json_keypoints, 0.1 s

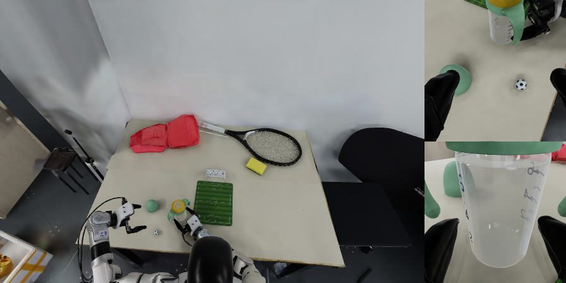R 306 153 35, 64 77 -8, 77 -64 -1, 72. L 248 306 150, 39 -69 -62, -88 -48 -2, 81. Camera -45 6 1042, 63 2 -78, 6 -100 2
{"right": {"points": [229.3, 61.4, 43.8, 270.5, 182.8, 34.9, 341.2, 123.9, 34.1]}, "left": {"points": [201.4, 388.2, 224.0, 203.2, 281.9, 148.7, 292.1, 330.0, 151.0]}}

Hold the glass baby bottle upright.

{"right": {"points": [232.7, 64.2, 44.2, 274.1, 185.3, 35.3, 343.9, 127.5, 35.4]}, "left": {"points": [208.6, 383.0, 230.6, 206.1, 276.3, 156.1, 296.4, 321.7, 156.6]}}
